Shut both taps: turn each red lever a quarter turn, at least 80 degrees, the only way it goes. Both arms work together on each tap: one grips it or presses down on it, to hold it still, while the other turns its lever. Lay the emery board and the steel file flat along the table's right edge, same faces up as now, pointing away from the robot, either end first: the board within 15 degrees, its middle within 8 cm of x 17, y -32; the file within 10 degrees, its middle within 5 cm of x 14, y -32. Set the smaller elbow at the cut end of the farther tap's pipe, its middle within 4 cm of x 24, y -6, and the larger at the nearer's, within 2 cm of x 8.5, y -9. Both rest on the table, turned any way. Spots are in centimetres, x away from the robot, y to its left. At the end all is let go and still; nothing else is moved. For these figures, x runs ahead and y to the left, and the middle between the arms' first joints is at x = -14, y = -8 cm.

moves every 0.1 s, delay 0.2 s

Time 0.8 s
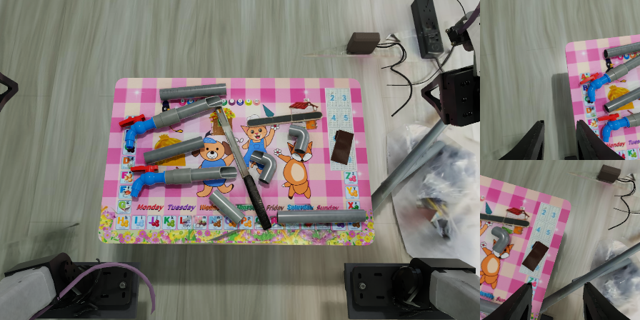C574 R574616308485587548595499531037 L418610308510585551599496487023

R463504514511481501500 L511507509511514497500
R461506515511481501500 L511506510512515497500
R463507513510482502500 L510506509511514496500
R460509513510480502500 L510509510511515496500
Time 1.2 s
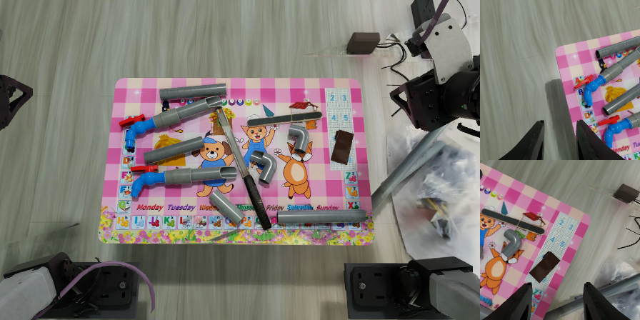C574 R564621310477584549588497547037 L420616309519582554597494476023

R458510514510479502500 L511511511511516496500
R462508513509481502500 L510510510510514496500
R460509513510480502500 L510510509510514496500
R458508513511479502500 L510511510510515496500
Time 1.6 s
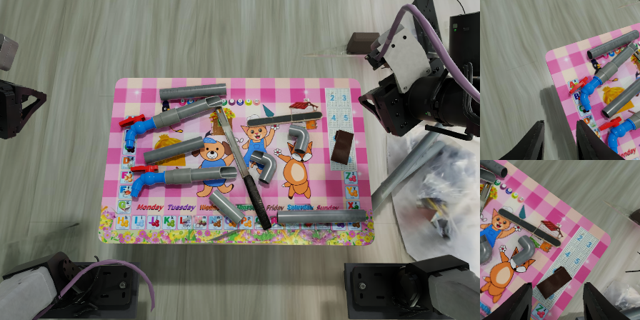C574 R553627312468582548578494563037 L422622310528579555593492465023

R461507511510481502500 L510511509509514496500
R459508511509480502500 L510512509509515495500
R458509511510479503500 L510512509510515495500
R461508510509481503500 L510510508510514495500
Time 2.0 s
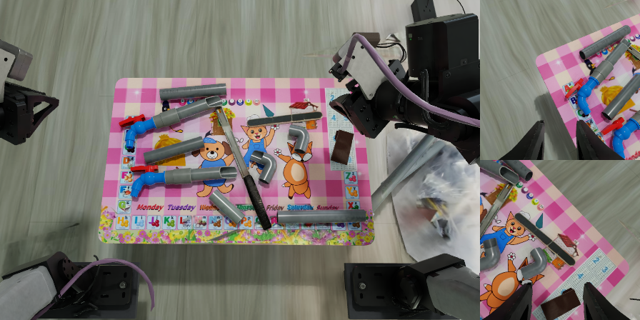C574 R543633314460580545565491575037 L424628311536575555589491455023

R460511508509480503500 L511512507510515495500
R457510509510479503500 L511512507511515495500
R461508508509480503500 L510510507510514495500
R458507509509479503500 L510511506510514495500
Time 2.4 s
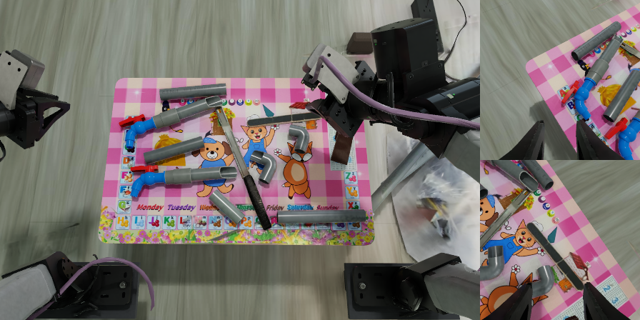C574 R533639316452578540551487585037 L425634312545571554583490444023

R456505511510478504500 L511512507510515495500
R459500510510480504500 L510510505509513495500
R456499511511479504500 L510512505509514494500
R454498512512478505500 L511512505510515494500
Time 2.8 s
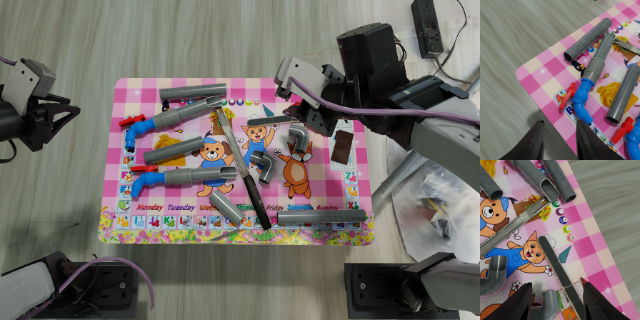C574 R523646317446577533535485593037 L427640313553568551575491435023

R457497512511480505500 L510510504510513494500
R456503509510479504500 L511513503509514494500
R455505508509478504500 L511512503510514493500
R459502508509480505500 L510510503509513494500
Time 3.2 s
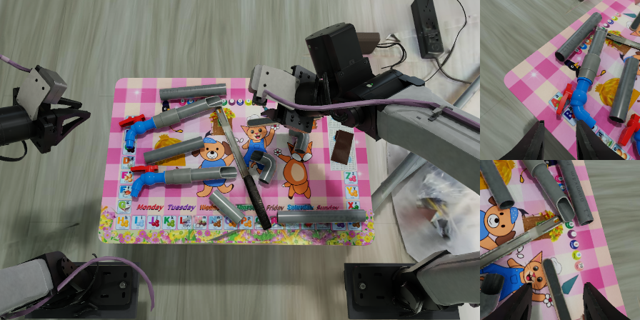C574 R513651319440576526517480596037 L429646314560564548567491427023

R457505507508479505500 L511510504510514494500
R456506506508478504500 L512509506511515494500
R459503506508480504500 L511506506510513493500
R459507503506479504500 L512507506509513493500
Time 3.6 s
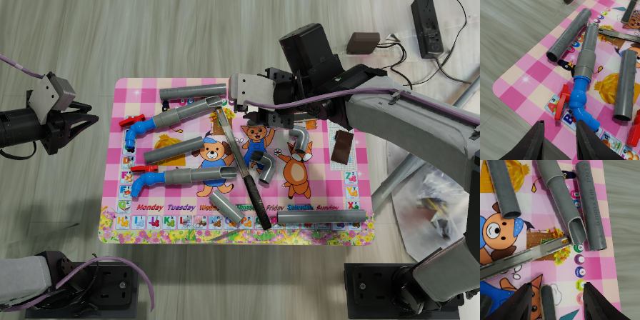C574 R503657320437575519500476597037 L431652315567560543558493419023

R463509500505479503500 L511504506509513493500
R464510500504480503500 L511504506509513492500
R474507496502485502500 L510501503507510493500
R478505496501487502500 L509499502506508493500
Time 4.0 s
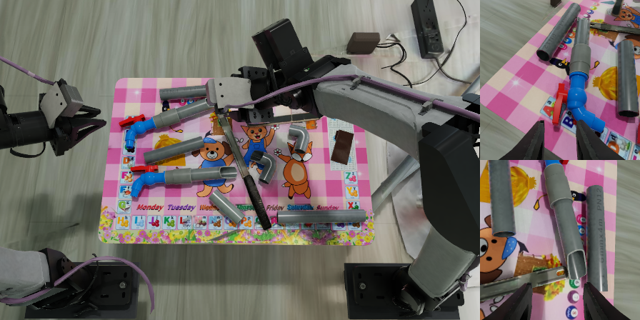C574 R493661323433574511483471594037 L432658315573556538549495413023

R480502499502489502500 L509498502505507494500
R479501501502490503500 L508499502503506494500
R481503499501491502500 L508500501502505494500
R483503497500492502500 L508499501501504493500
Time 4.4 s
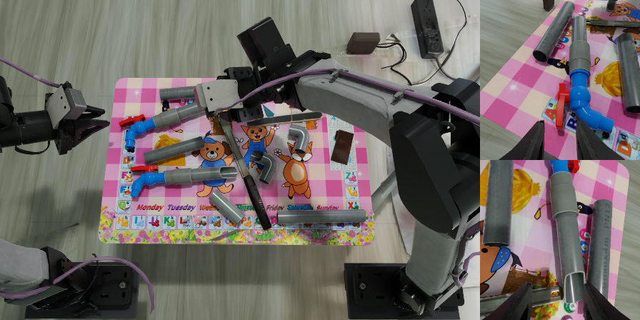C574 R488664324433574506474468591037 L433661316576554536544498410023

R483502498500493502500 L508498501501504493500
R484502498500493502500 L507498501501504493500
R484502498500493502500 L507497501501504494500
R485502497500493502500 L507497500501504494500
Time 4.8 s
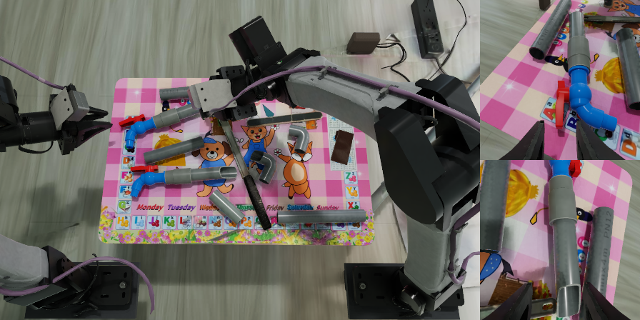C574 R485666325433574505470467589037 L433663316577554534541498409023

R488501496499494502500 L507495500500503493500
R490499495499495502500 L508494499500502493500
R491498495498496502500 L508493499500502493500
R491498495498497502500 L508492499500501493500
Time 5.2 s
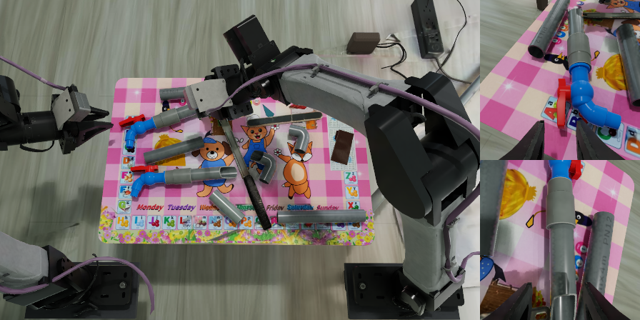C574 R482667326433574504467466588037 L433665317578553533539499408023

R491498495498497503500 L507493499500501494500
R491498495498497503500 L507493499500501494500
R493498495499497502500 L506494499499501494500
R495498497 L504496499499501496500
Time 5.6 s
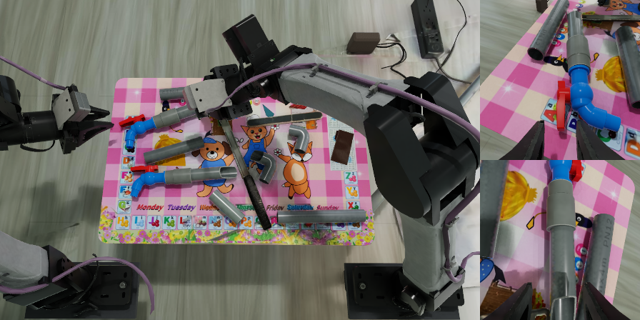C574 R482667326432573502466466588037 L434664317579552533539499408023

R498499498 L502498499
hold
hold
hold
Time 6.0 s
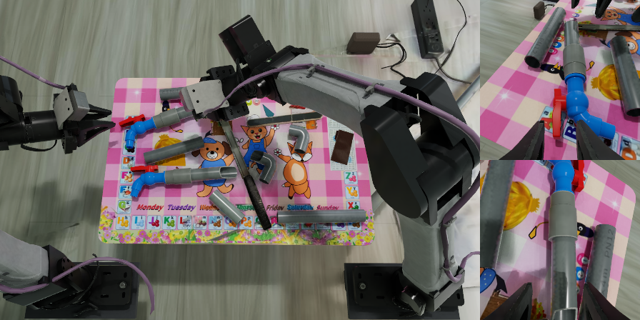C574 R480666325431572500465466587037 L435663317581549532538497407023

hold
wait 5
R497505506501501500500 L503508504
R494509511502501501500 L506516507501500501500
R494508511503501501500 L505516507
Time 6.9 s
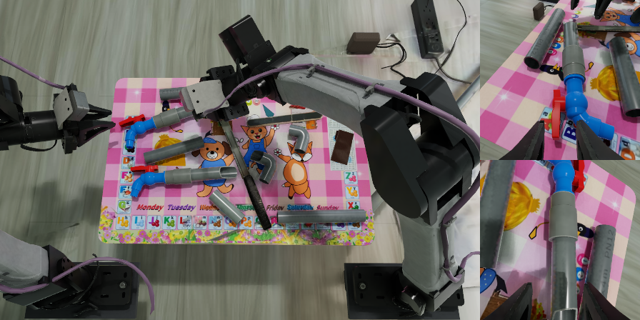C574 R480666324431572500465466587037 L435663317582548531537497407023

R494509512503501502500 L503518505
R495506513503501502500 L501518502
R495507515504502502500 L502520500
R496506514503502502500 L503519499
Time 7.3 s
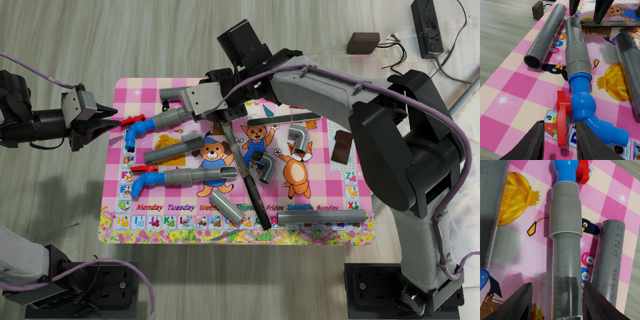C574 R479671326431573500464467587037 L437667319582548531536499407023

R497505510503501502500 L501515499498499500500
R497503509502501501500 L500512499
R497503507 L499511498
R498505506 L499510499498499500500
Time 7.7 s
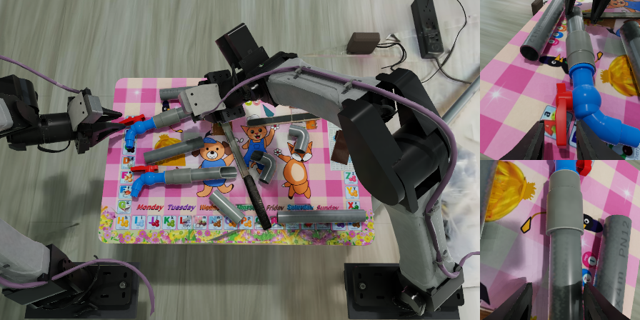C574 R478674327431573500464467587037 L438671319582548531536498407023

R499506505500501500500 L499509499
R499504505 L499507499
R499501505 L499505500
R500498505 L499503500
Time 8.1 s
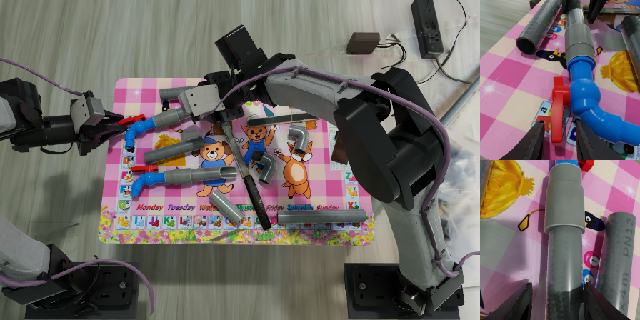C574 R478677327431573500464467587037 L438674318582548530536496407023

R500498504 L499503500
R501498504 L499503500
R501499504 L499503499
R501499503 L499503499
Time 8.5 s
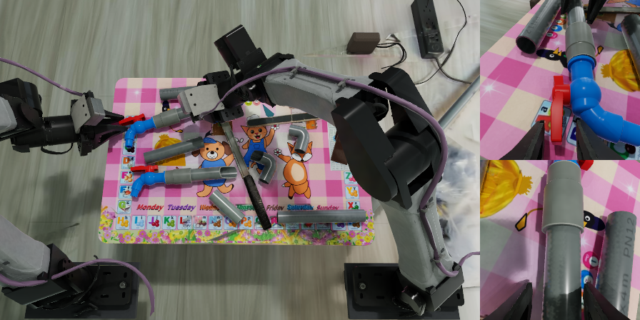C574 R477677328431573500464467587037 L438674319582548530536497407023

R500499502 L499503498
L500503498
L500503498
L499502498
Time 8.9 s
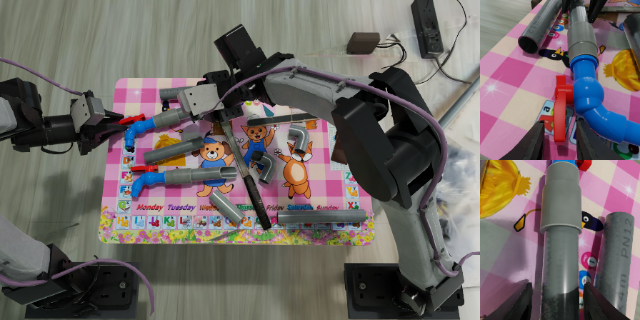C574 R477676328431572500464467587037 L438674319582548531537497407023

hold
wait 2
R500500501501500500495 L500500499499500500495
R500500501501500500495 L500500499499500500495
R500500501500500500494 L500500500499500500494
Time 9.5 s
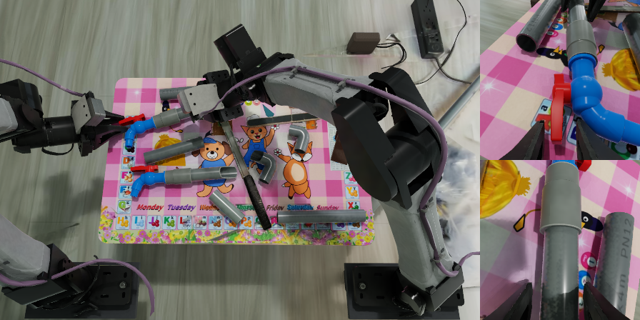C574 R477676328431572500464466587036 L438675319582548531537496407022

R500500501500500500494 L500500500499500500494
R500500501500500500494 L500500500499500500494
R500501500500500500494 L500500500499500500495
R501501500500500500494 L500500500500500500495
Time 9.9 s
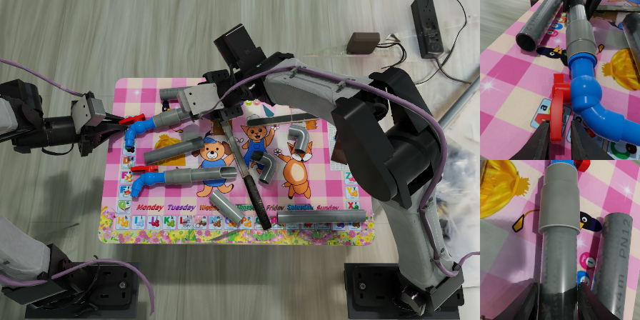C574 R477676328431572500465466587028 L438675318582549530537496407014

R501501500500500500495 L500500501500500500495
R501501500500500500495 L500500501500500500495
R501501499500500500507 L500500501500500500495
L500500501500500500495
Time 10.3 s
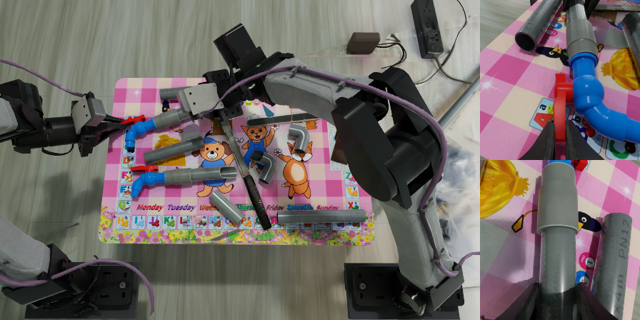C574 R477676328431572500465466587027 L438675318582549530537495407007

L499500501500500500495
R502500500 L499497501497500508507
R503499500 L498494501494500516500
R502500500 L498492502492500523500
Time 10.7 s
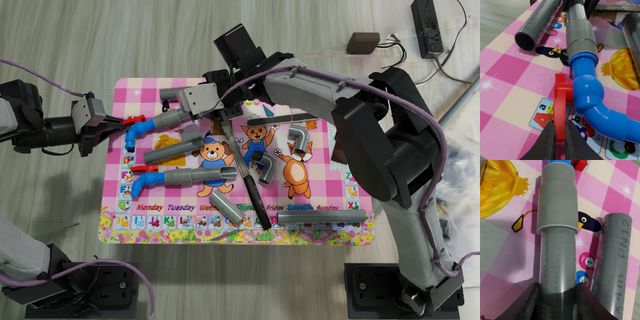C574 R477676328431572500465466587027 L438675318582549530537495407006

R500500499 L497490502490500528500
L497489502490500529500
L496488501490499529500
L497489500490499529500
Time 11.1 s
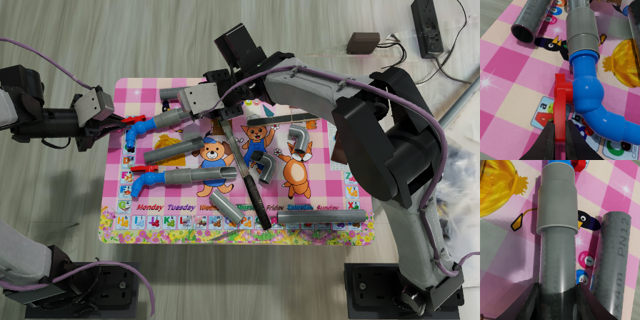C574 R477676328431572500465466587027 L438673319571566524536494407007

L497489500490499528500
L498490499490499528500
L497491498490498528500
L498491497490498528500
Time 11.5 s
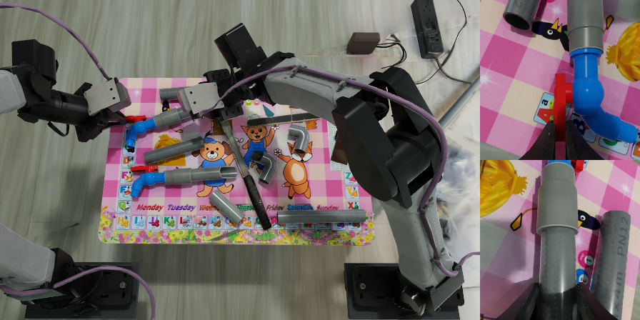C574 R477676329431572500465467588027 L439671319550585514536494407007

L497492496490498529500
L496492496490498529500
L496493496489498529500
L496493496489499529500
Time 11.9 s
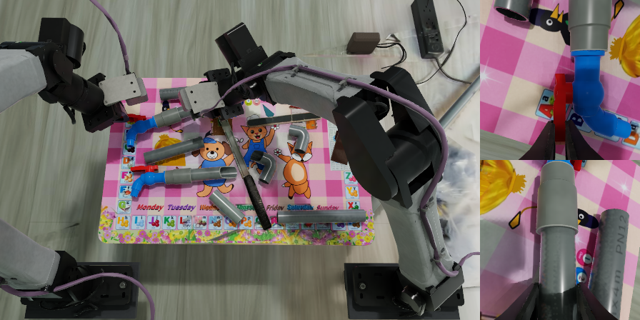C574 R478676329431572501465466587027 L441669320525597505537495407007

L496493496489499529500
L496493495490499529500
L497493495490499529500
L497493496490500529500
